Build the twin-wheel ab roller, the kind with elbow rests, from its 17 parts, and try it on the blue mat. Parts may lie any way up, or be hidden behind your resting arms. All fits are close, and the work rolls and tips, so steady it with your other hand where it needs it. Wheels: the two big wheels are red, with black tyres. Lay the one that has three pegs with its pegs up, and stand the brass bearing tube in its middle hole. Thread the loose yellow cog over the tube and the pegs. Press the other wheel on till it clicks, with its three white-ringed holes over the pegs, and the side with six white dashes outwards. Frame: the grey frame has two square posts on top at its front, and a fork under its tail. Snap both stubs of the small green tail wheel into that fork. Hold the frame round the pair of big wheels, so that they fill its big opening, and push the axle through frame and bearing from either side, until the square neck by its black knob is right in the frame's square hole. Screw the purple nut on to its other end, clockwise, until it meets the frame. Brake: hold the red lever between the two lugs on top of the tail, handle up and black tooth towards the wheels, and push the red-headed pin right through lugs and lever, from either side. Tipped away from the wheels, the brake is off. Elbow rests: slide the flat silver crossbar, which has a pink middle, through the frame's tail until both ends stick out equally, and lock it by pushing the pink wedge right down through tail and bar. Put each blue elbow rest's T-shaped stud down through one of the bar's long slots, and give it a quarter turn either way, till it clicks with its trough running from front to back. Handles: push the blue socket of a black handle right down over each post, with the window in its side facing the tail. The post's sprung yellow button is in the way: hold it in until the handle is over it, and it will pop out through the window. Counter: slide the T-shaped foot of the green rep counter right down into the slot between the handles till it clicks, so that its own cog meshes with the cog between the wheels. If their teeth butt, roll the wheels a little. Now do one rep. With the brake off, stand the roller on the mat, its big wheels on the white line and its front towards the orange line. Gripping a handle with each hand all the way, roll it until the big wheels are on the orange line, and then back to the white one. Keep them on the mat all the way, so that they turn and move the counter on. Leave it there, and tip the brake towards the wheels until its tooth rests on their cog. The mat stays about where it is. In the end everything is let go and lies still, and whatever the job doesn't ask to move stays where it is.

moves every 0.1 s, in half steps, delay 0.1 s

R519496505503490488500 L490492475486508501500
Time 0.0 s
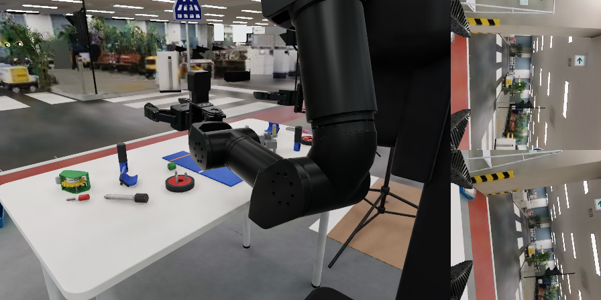C521 R528551548423500564564512576095e631548439 L451544467437486576577499564095e534549341

R539494510506480475500 L477484449473516504500
R535488515508488481500e579472560 L479478455482510507500e454472432
R533490512508488481500e580464565 L479486455481510505500e453466435
R537498504508476471500 L480494447471518502500
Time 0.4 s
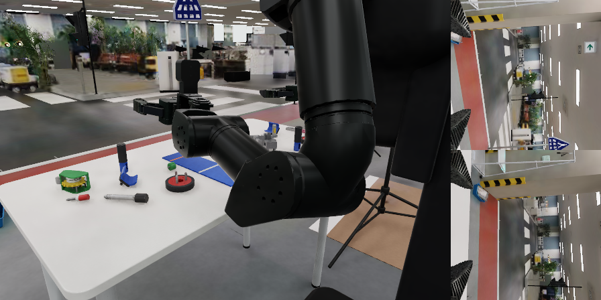C521 R533550550418508557557503582095e641544446 L448542460443496582582508557095e528545331

R532494511507486479500 L479486455481510505500
R534488514508488481500 L479488455481510505500
R539496507506480475500 L478502443471518502500
R532490515508486481500 L477490455481510508500
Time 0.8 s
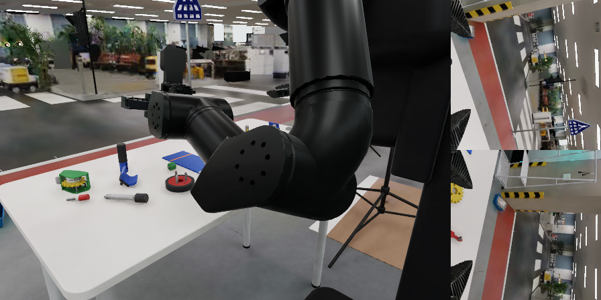C521 R539550551414520546546492589095e652538455 L445542451453510588588517545095e520537320

R531492513508486481500 L477494455479510506500
R540496509507480474500 L478502443471516502500
R534492514505488481500 L474492454479510506500
R531494513505488481500 L477494455481510505500
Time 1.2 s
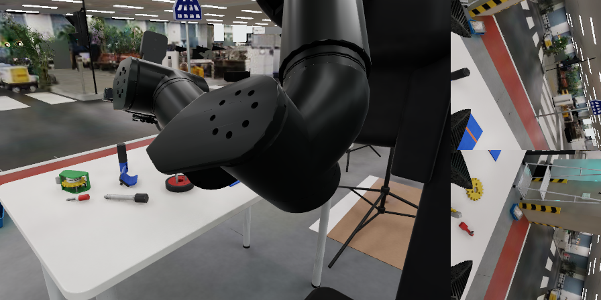C521 R546548553413531537533481593095e659530464 L441541442461523589590527533095e513528311

R540496509507480474500 L478502443473516504500
R532492515508486481500 L475496456479510506500
R534494517505486481500 L475500453480510503500
R543498512506480472500 L477506442471516502500
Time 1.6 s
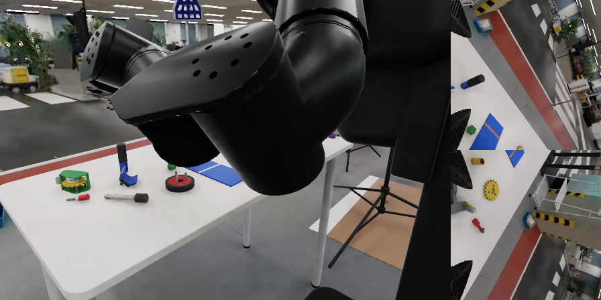C521 R552547555414542529519475595095e664522470 L438541433469535588592533520095e508520306

R534492517508488481500 L472498456481508505500
R531494513506488482500 L474498454480510503500
R542498510504480473500 L475504440471516502500
R530492515506488482500 L472498456479508506500
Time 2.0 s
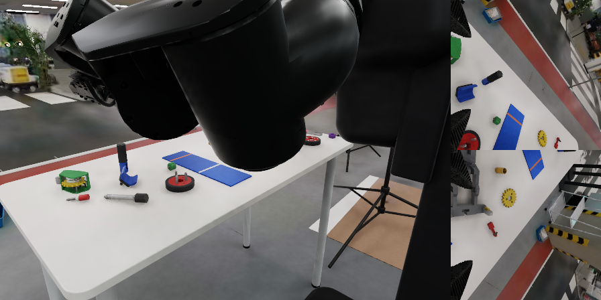C521 R559547556418554520503470595095e667515476 L434541423477549584593536504095e504512303

R531492516508488481500 L475500456480510503500
R544498511506480472500 L477504442471516502500
R530490515506486482500 L474496457481508505500
R530492515506488482500 L478500456481510505500
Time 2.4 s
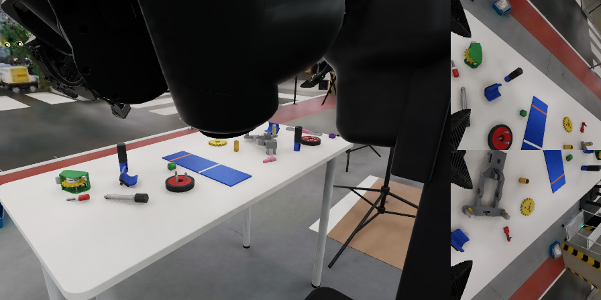C521 R566545559425565514487466593095e668507482 L429541413483562576592539490095e499505302

R543498512506480472500 L477504442471518502500
R528492513506486482500 L475498459481510502500
R528492513506488482500 L475498459481510505500
R544496511507482474500 L477504439473516504500
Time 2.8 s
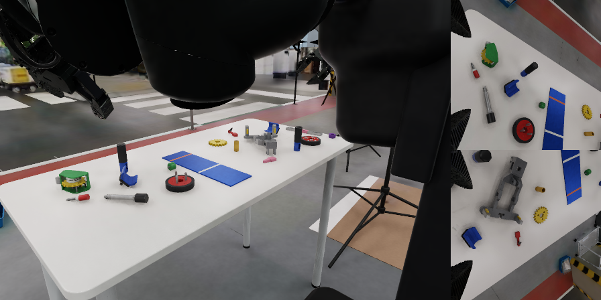C521 R572544560434575509473465590095e668501487 L426542404488573568589538475095e495499301

R528490513506486482500 L476498457481510502500
R526494513503488485500 L479498463484508502500
R532498508503486482500 L484502457480512503500
R530492512505486481500 L479500458480510503500
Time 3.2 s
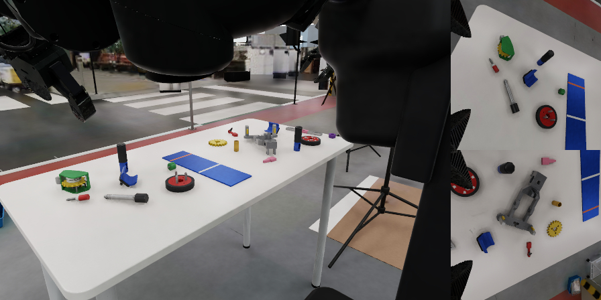C521 R579544562444583505458467585095e668496490 L422542395492582557586535461095e492495302

R516496508504492489500 L487500477488506502500
R513496507504494492500 L489500480490506500500
R517498505503494490500 L491502476488506502500
R516496508503494490500 L488500479490504503500
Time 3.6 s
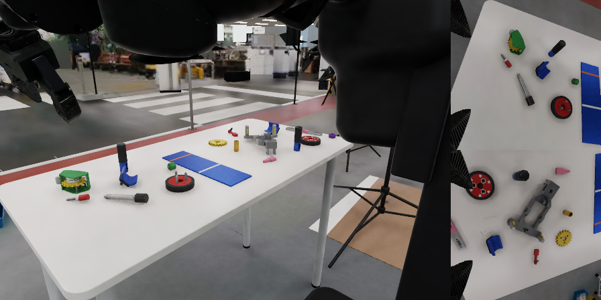C521 R583543563451587504450469581095e667493492 L419542390494587549583532454095e489493303

R512496506501494492500 L491500482493504501500
R511498504502494493500 L492500483493504501500
R511498504502494493500 L492500483493504501500
R511498504502496493500 L494500487493504501500
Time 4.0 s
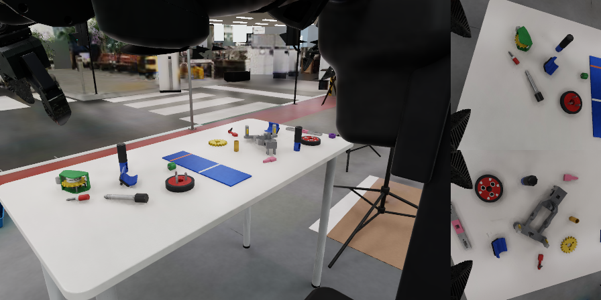C521 R585542564456590503445471578095e666491494 L418542386495590544581530449095e488491304

R509498505502496493500 L493500485493504501500
R507498502 L495500491
R504500502 L496500495
hold
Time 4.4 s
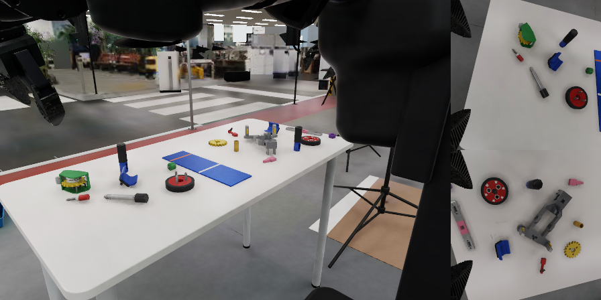C521 R587542565459591503442472576095e666490495 L417542384496591541580528446095e487491304

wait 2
L518518516508494497500
L535536534515490493500
L550550540520490489500
L531532523512494493500
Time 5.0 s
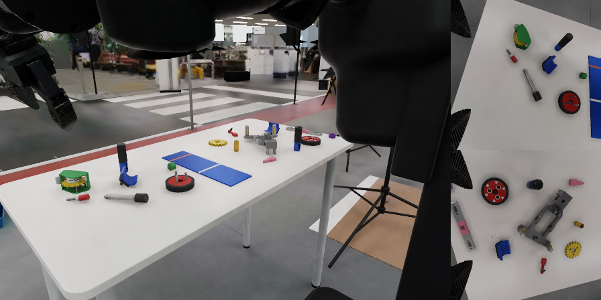C521 R587542565459591503442472576095e666490495 L420546388496588547583530452095e490493303

L530532522511492491500
L537536534517490492500
L550548540518488491500
L533530525511494494500
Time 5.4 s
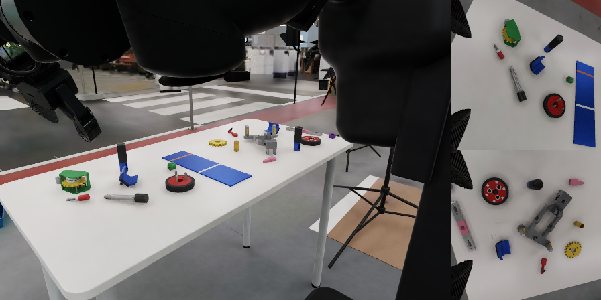C521 R587542565459591503442472576095e666490495 L427553394496583556587530461095e494497301

L533528525512494493500
L534534537518490491500
L548548541518488488500
L531530526511494494500
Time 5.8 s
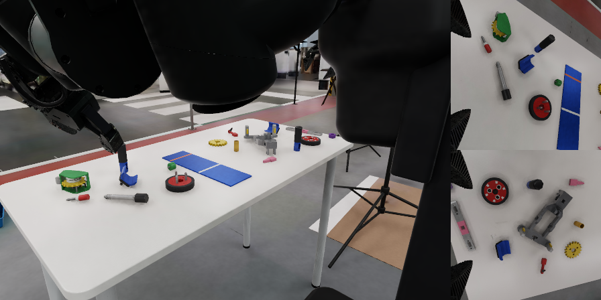C521 R587542565459591503442472576095e666490495 L433560400496577564591529470095e498501300

L533530525512494493500
L536534535517490492500
L551546541520488489500
L532526528512494493500
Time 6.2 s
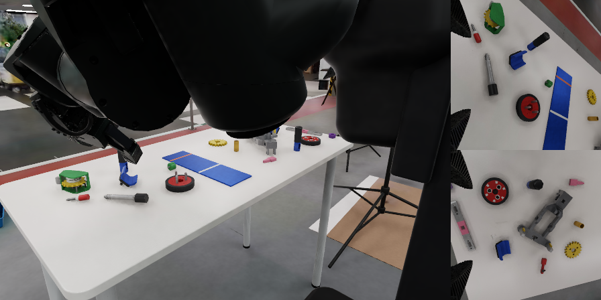C521 R587542565459591503442472576095e666490495 L440567406495570571594527480095e503506300

L532528528514494492500
L534534537517490492500
L548550541518488488500
L530528528512494493500
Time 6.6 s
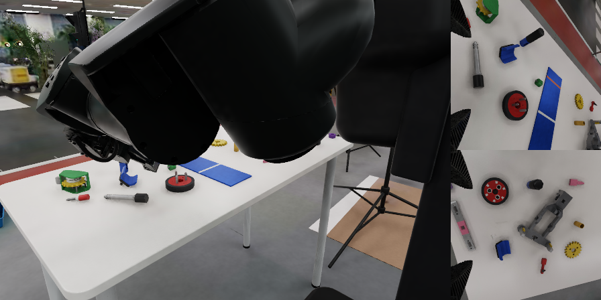C521 R587542565459591503442472576095e666490495 L446574413494562578596524488095e507511301

L530530528512492493500
L531534536518488493500
L546548542521488488500
L528530526512494493500
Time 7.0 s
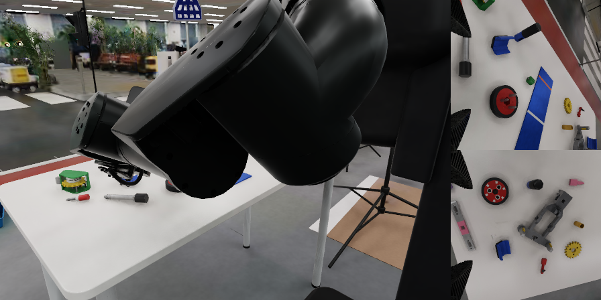C521 R587542565459591503442472576095e666490495 L453580419491554584598520497095e512517303

L526528530511494491500
L528532542517488492500
L543546548520488489500
L529528530512494493500
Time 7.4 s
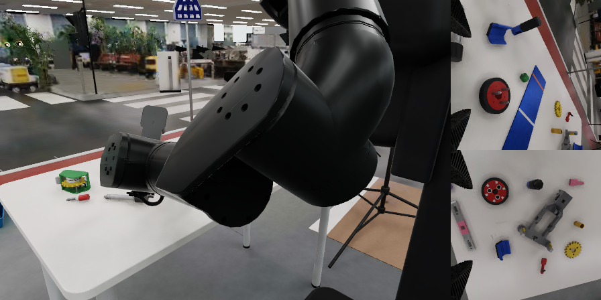C521 R587542565459591503442472576095e666490495 L459587426488545588599515505095e518525307

L523528533512492493500
L522532544518488493500
L534542549517488489500
L522526534512492493500
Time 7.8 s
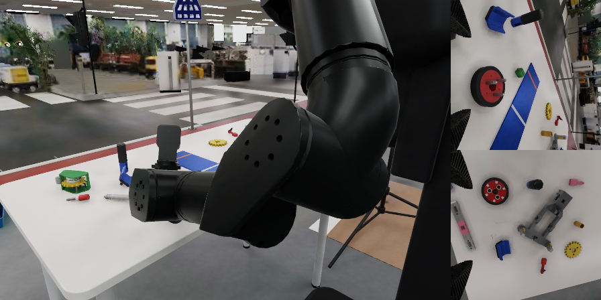C521 R587542565459591503442472576095e666490495 L464594433484537592599509513095e523532313

L511516533511496494500
L505516532509494495500
L506514533509494495500
L507512528508496497500
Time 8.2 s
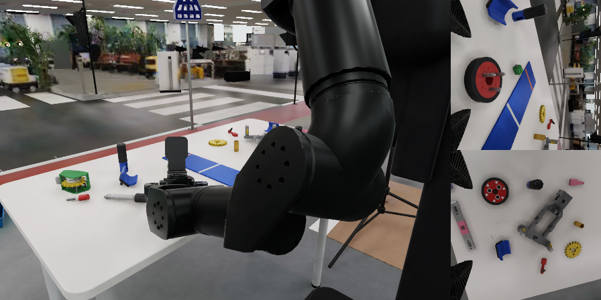C521 R587542565459591503442472576095e666490495 L466598439482531593598504518095e527538319

L502510522506498498500
L501506520504498499500
L501506517504498499500
L504504517504496499500
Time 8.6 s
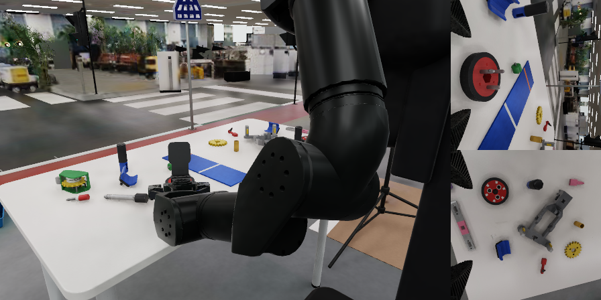C521 R587542565459591503442472576095e666490495 L467600443480528594598502520095e528541323

L502506516503496498500
L502504516
L500502510
L501498507
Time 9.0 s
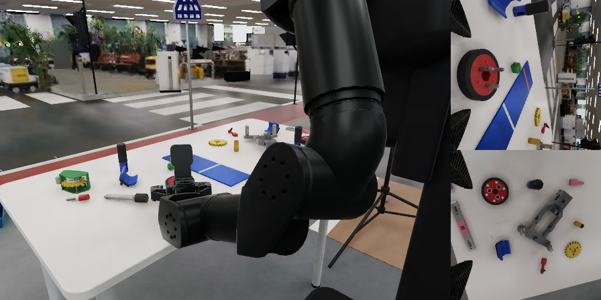C521 R587542565459591503442472576095e666490495 L467601445479526594598501521095e529542326

L501498504
hold
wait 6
L497504515
L496506527
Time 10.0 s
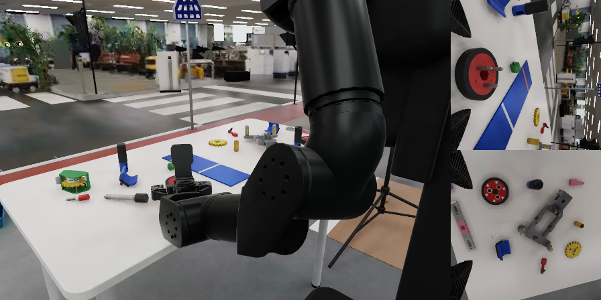C521 R587542565459591503442472576095e666490495 L467601446479526594598501522095e528543326

L495506529
L497504515
L497504512
L496506511
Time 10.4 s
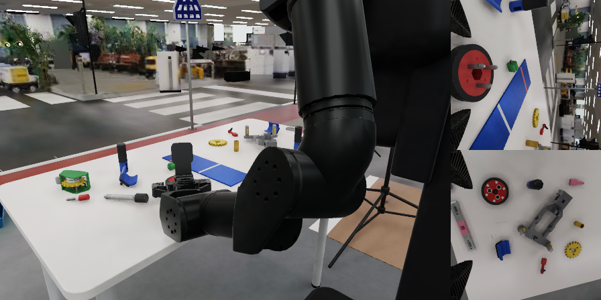C521 R587542565459591503442472576095e666490495 L467602451479526594598501522095e527545330

L496506514
L496506514
L497506515
L496506514
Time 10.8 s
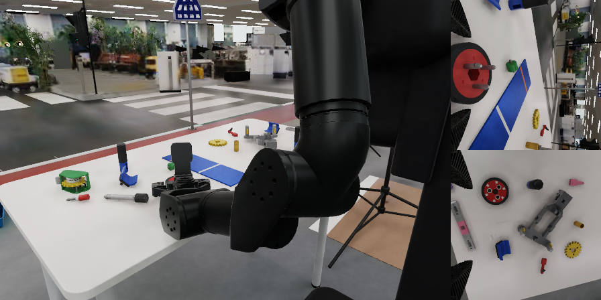C521 R587542565459591503442472576095e666490495 L466602453479526594598501522095e527546332

L496506508
L500504503502500499460
L500502500502500499460
L502502499500500500460
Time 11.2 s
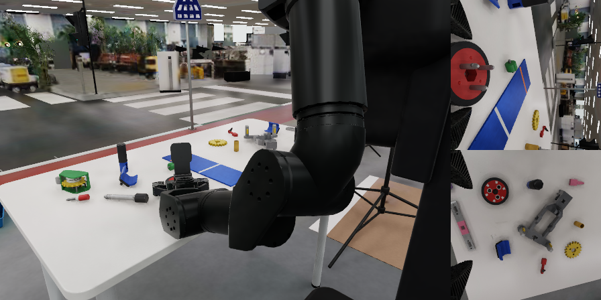C521 R587542565459591503442472576095e666490495 L465603455479525594598501522088e526546334

L500502500500500500460
L500502500500500500460
L502502499500500500460
hold
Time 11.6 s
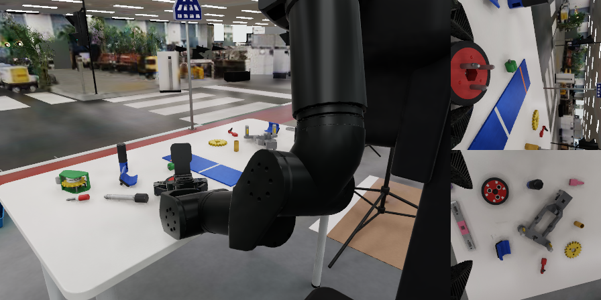C521 R587542565459591503442472576095e666490495 L465603455479525594598501522085e526546333

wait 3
L504456505499502498490
L507410509500504497490
L515406532504506502490
L527440547504508502490
L538460557502508499490
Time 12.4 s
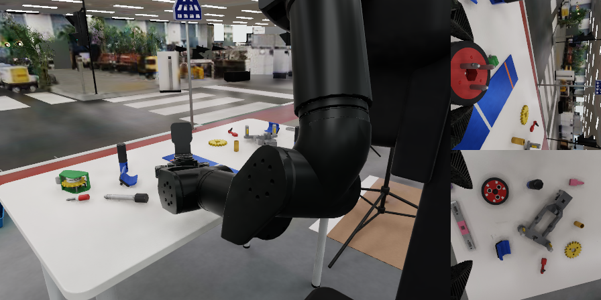C521 R587542565459591503442472576095e666490495 L468591459482526595598499519085e526544330

L522466541
L523476545504506502490
L531488555501508502490
L540486566501510502490
